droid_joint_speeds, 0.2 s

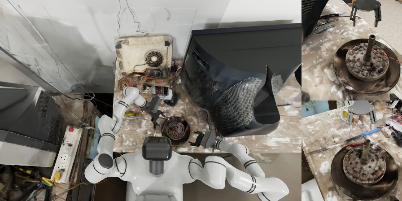R joints -23 61 -113 -113 -80 -41 106, 184 -239 82, 29 53 -80, 87 -49 0, 66. L joints -59 -115 90 46 113 92 -93, 299 -25 83, -27 -54 -80, -90 44 1, 66. Camera 4 19 1293, 33 2 -94, 2 -100 -1

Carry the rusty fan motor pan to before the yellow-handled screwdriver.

[0.00, 0.00, 0.00, 0.00, 0.00, 0.00, 0.00, 0.00, -0.05, 0.44, 1.16, 0.00, -1.12, -0.53, -0.15, 0.00]
